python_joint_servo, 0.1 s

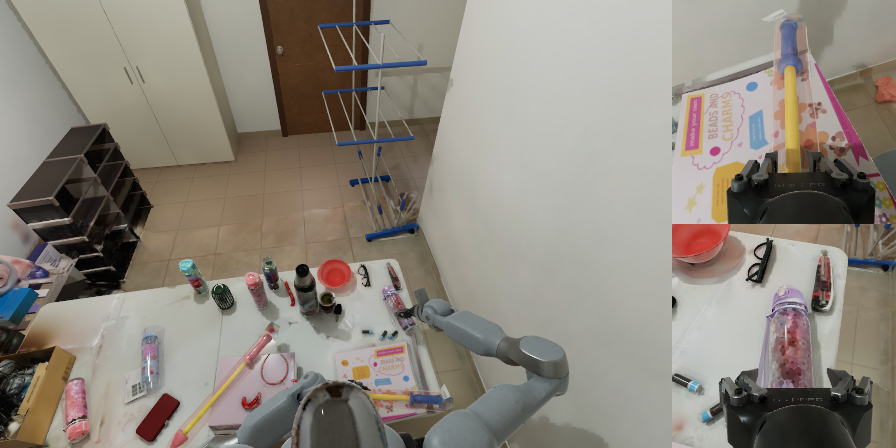R joints 12 28 -81 91 96 -27 14, 569 -328 92, 51 15 -85, 27 -96 0, 83. L joints 57 -60 26 -112 19 34 47, 260 -122 55, 8 -67 -74, -96 15 -24, 35. Camera -74 -5 1375, 68 -4 -73, -10 -99 -3
right.servo_j([0.207, 0.486, -1.406, 1.581, 1.682, -0.464, 0.237])
right.gripper.move(0.083)
left.servo_j([0.991, -1.048, 0.452, -1.962, 0.339, 0.587, 0.820])
left.gripper.move(0.035)

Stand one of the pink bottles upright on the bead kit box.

right.gripper.move(0.084)
left.servo_j([0.996, -0.995, 0.431, -2.017, 0.324, 0.586, 0.835])
left.gripper.move(0.036)
